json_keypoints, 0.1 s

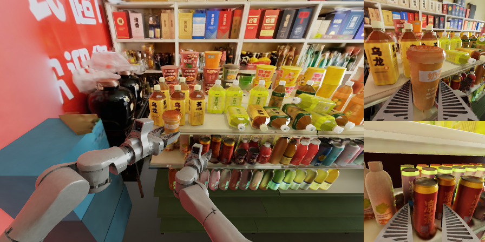R 535 -90 -144, 88 -34 -32, -35 -94 3, 74. L 421 80 70, 84 -48 -26, -50 -87 -1, 62. Base. Camera -98 28 446, 85 1 -53, 1 -100 0
{"right": {"points": [428.9, -49.2, -105.2, 551.4, -45.7, -145.4, 518.4, -134.1, -142.9]}, "left": {"points": [320.8, 137.4, 100.9, 400.8, 44.1, 69.3, 441.8, 115.7, 69.8]}, "base": [0.0, 0.0, 0.000]}

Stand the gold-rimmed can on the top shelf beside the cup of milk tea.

{"right": {"points": [434.7, -51.0, -106.4, 557.5, -46.9, -146.2, 524.1, -136.1, -144.1]}, "left": {"points": [320.9, 137.4, 100.7, 401.3, 44.7, 69.0, 441.8, 115.3, 69.5]}, "base": [-0.1, -0.1, 0.000]}
